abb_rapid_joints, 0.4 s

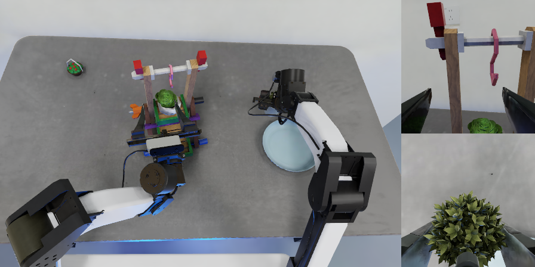R joints 2 117 93 -29 4 8, 535 -309 89, 56 -7 -83, -14 -99 0, 57. L joints -54 108 56 85 -63 30, 379 49 276, 95 21 21, 22 -98 -1, 73. Camera 3 -1 842, 48 -7 -88, -1 -100 8
T_ROB_R: MoveAbsJ [1.8,117.1,93.2,-29.2,4.5,7.8], vmax, fine, tool0;
T_ROB_R: g_MoveTo 57.0;
T_ROB_L: MoveAbsJ [-54.4,108.5,55.8,85.4,-62.6,30.3], vmax, fine, tool0;
T_ROB_L: g_MoveTo 73.1;

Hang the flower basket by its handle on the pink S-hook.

T_ROB_R: MoveAbsJ [7.4,111.5,86.6,-28.0,6.7,10.1], vmax, fine, tool0;
T_ROB_R: g_MoveTo 16.0;
T_ROB_L: MoveAbsJ [-50.0,98.6,42.6,76.0,-57.1,18.4], vmax, fine, tool0;
T_ROB_L: g_MoveTo 81.3;
